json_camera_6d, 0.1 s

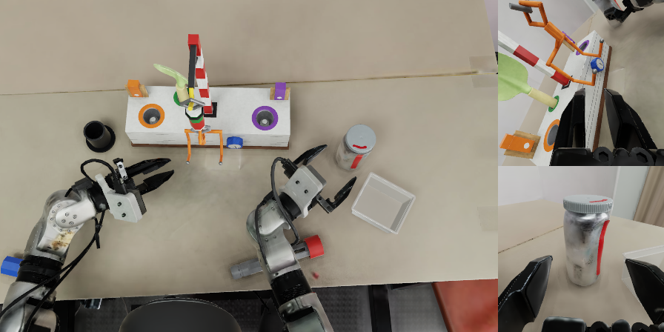R 154 -1 898, 76 -60 26, 65 73 -22, 73. L -140 3 860, 86 -39 34, 21 86 46, 19. Camera 924, 0 -29 -96
{"right": {"position": [0.154, -0.001, 0.898], "rotation": [0.065, -0.336, -0.940, 0.648, 0.730, -0.216], "gripper": 0.073}, "left": {"position": [-0.140, 0.003, 0.860], "rotation": [0.474, 0.320, -0.821, 0.210, 0.864, 0.458], "gripper": 0.019}}

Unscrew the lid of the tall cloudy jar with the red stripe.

{"right": {"position": [0.150, -0.007, 0.897], "rotation": [0.056, -0.327, -0.943, 0.676, 0.707, -0.205], "gripper": 0.073}, "left": {"position": [-0.140, 0.003, 0.860], "rotation": [0.474, 0.321, -0.820, 0.209, 0.864, 0.459], "gripper": 0.020}}
